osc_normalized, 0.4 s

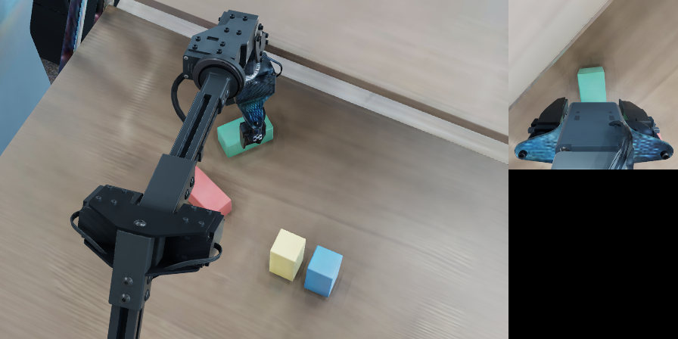R 437 90 60, 0 -1 -100, -69 -73 0, 53. Camera 10 -139 851, 41 21 -89, 45 -90 0

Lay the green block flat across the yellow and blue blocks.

[0.023, 0.002, -0.018, -0.005, 0.006, 0.171, -1.00]
